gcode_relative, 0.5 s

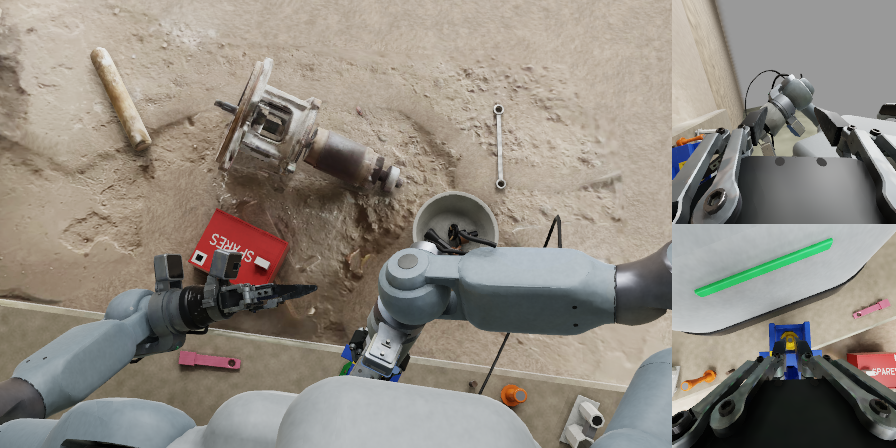R 123 0 281, -40 14 -90, 33 94 0, 12. L 233 112 448, 23 -88 41, -17 38 91, 65. Camera 100 44 1551, 21 3 -98, 14 -99 0

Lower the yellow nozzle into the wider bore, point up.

T1 G91 G1 X0.4 Y-0.1 Z-12.3 A0.0 B0.0 C0.0 S0.0
T2 G91 G1 X0.0 Y0.0 Z0.0 A0.0 B0.0 C0.0 S65.7
